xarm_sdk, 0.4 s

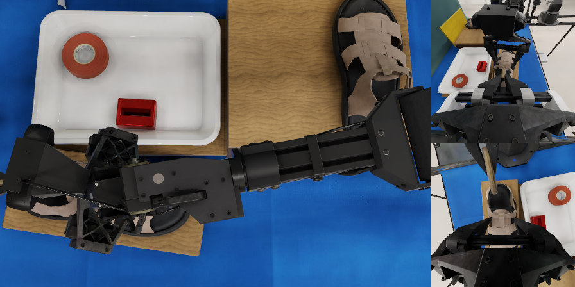R -92 172 126, 8 44 -89, 98 -18 0, 64. L -91 265 190, 5 -86 -50, -100 -5 -2, 3. Camera -162 12 777, 21 -2 -98, 1 -100 2
right.set_servo_cartesian([-91.6, 172.3, 126.4, -179.8, -26.8, 79.7])
right.set_gripper_position(839)
left.set_servo_cartesian([-91.5, 264.9, 190.4, -177.9, -59.7, -89.0])
left.set_gripper_position(45)

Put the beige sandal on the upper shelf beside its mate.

right.set_servo_cartesian([-92.0, 172.8, 126.7, -179.7, -27.0, 79.7])
right.set_gripper_position(495)
left.set_servo_cartesian([-91.5, 264.9, 190.3, -177.7, -59.6, -89.1])
left.set_gripper_position(0)
